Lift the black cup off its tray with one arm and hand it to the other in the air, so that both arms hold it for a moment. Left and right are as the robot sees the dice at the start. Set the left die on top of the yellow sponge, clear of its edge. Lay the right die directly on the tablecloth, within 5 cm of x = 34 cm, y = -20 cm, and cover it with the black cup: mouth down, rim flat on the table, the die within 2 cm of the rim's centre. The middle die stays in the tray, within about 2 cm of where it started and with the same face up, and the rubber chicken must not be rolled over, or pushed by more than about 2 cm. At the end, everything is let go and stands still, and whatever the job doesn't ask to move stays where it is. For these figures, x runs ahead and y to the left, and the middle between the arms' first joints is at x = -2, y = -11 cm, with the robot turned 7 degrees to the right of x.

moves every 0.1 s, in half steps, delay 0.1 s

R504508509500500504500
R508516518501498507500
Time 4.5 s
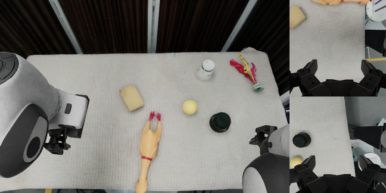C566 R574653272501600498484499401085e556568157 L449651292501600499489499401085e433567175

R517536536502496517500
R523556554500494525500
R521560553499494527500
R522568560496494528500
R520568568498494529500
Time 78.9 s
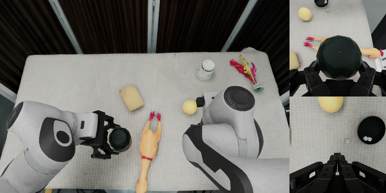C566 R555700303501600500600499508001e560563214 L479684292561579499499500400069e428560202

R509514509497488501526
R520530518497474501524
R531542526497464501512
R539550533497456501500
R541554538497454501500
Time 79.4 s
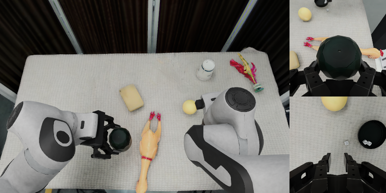C566 R558705303501600500597499526027e561564218 L479684292561579499499500400069e428560202

R534560537497462501500
R525564534497472501500
R515550527497484501500
R506546522499492502500
R504538518
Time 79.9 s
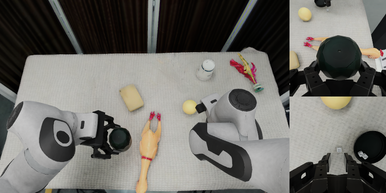C566 R563715306500600499590500543027e564568228 L479684292561579499499500400069e428560202

R503534515
R504528514
R506524515
R506522515
R508520514
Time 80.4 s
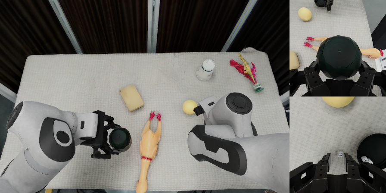C566 R562720306499600500590501544027e564570232 L479684292561579499499500400069e428560202

R507520513
R507520513
R507520513
R506514515
R506510515
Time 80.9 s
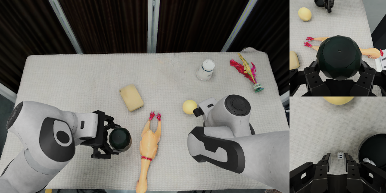C566 R562723306499600499590501544027e565572234 L479684292561579499499500400069e428560202

R506506515
R506504515
R506502515
R506502515
R504502514
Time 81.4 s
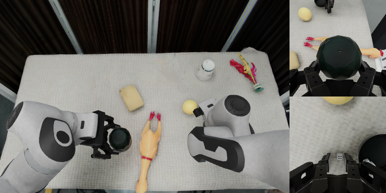C566 R563723306499600500590501544027e565572235 L479684292561579499499500400069e428560202

R503504511
R502504508
R502504508
R501502507
R501502507
R502502508
R502502508
R501502507
R501502507
R501502507
R501502507
R501502507498502499473
R502502505498502499473
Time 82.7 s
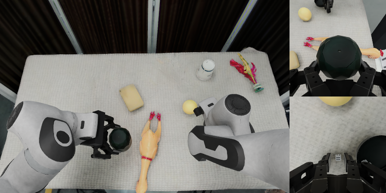C566 R563724307499600500590501544024e565572236 L479684292561579499499500400069e428560202

R500502504498500499476
R499502502498500499490
R498502499496500498490
R498502499496500498490
hold
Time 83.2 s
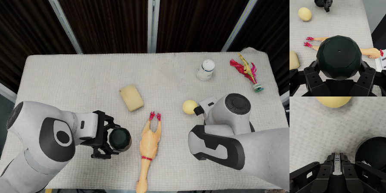C566 R563724308500600500590500544010e565573236 L479684292561579499499500400069e428560202

hold
hold
hold
R498496499
R498492499
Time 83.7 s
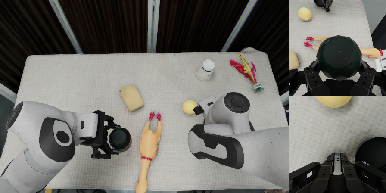C566 R563724308500600499590500544010e565573236 L479684292561579499499500400069e428560202

R496476498
R498458499
R482442490
R469428478
R444432460
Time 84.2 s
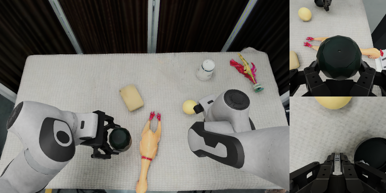C566 R563720308501600497590501545010e564571234 L479684292561579499499500400069e428560202

R426442444
R426456435
R425470425
R426478423
R427482426
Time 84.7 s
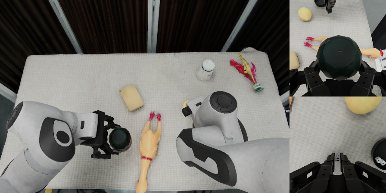C566 R550715302501600497589500545010e560568227 L479684292561579499499500400069e428560202

R424488426505504503490
R427492430505504503490
R434496437505504503490
R460492453505504503490
R473500462505504503490
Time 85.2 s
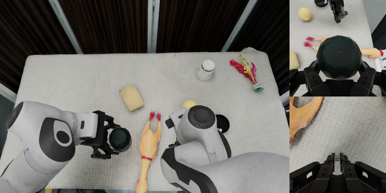C566 R535717291501600496589501545010e556566224 L479684292561579499499500400069e428560202

R481504469506504501490
R482510470506502501490
R483512473506502501490
R487516477
R493518485
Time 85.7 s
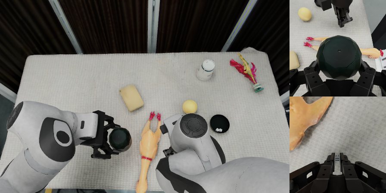C566 R532719288501600497590500544010e555566224 L479684292561579499499500400069e428560202

R498520487
R500522491
R502518492
R501516494
R499512493
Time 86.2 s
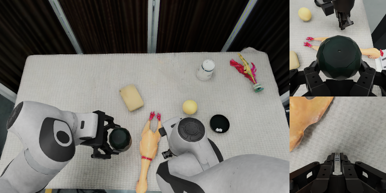C566 R531723287501600497590500544010e554568227 L479684292561579499499500400069e428560202

R498508495
R497504496
hold
hold
hold
R499500497
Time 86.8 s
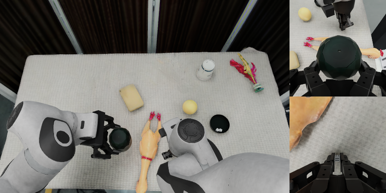C566 R531724287501600498590500544010e554568228 L479684292561579499499500400069e428560202

R500500496
R502500492
R502500492
R502500492
R502500492
R502500492
R502500492
R502500492502500501516
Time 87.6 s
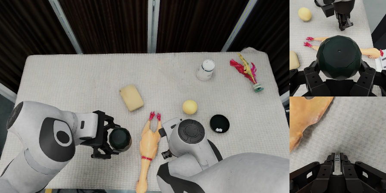C566 R531724288501600499590500544010e554568228 L479684292561579499499500400069e428560202

R502500492500500500516
R502500492500500500516
R501500494500500500507
R500498496
R502498496
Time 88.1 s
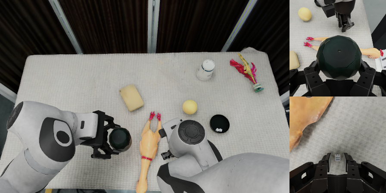C566 R531724287501600499590500544026e554568228 L479684292561579499499500400069e428560202

R502498496
R502498496
R502498496
R502498496
R502498496
R501490498
R501484498
R503464499
R506442501
R521420512500500500540
R540406519499500502540
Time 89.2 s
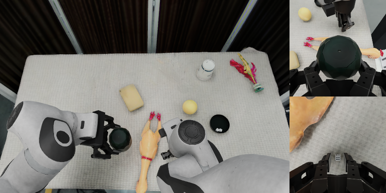C566 R531721288501600499590500543028e555567225 L479684292561579499499500400069e428560202

R544414520499498502540
R557424529499494502531
R561436534499490502520
R564446537497488501508
R571458546496478503500
